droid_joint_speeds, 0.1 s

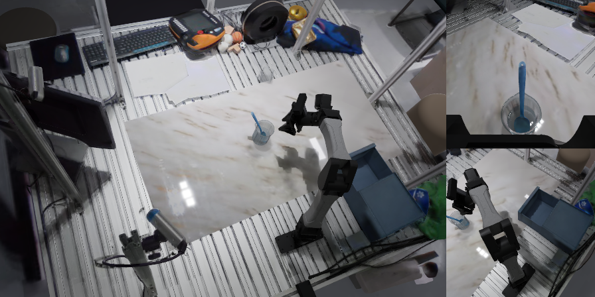R joints -24 111 98 -53 -51 -58, 437 -74 171, 55 61 -57, 73 -68 -2, 47. Camera -87 587 1399, 36 -27 -89, -35 -93 14

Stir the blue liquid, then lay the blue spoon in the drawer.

[0.28, 0.09, -0.27, 0.82, -0.02, 0.50, 0.35]
